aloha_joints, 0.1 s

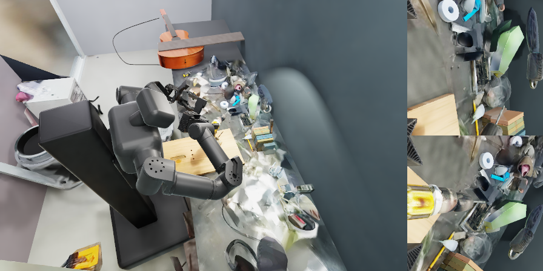R joints -69 -21 80 -128 -114 27 -89, 379 116 272, 67 34 -66, 52 -85 10, 90. L joints 21 13 27 -153 -6 73 -48, 378 333 197, 79 -21 -58, -27 -96 -1, 108. Camera 68 -577 1203, 20 55 -81, 94 -34 0
[0.363, 0.232, 0.473, -2.676, -0.112, 1.272, -0.836, 1.00, -1.208, -0.366, 1.388, -2.226, -1.988, 0.479, -1.558, 0.83]

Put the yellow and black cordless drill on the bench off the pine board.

[0.363, 0.232, 0.473, -2.676, -0.112, 1.272, -0.836, 1.00, -1.197, -0.372, 1.395, -2.214, -1.971, 0.472, -1.528, 0.79]
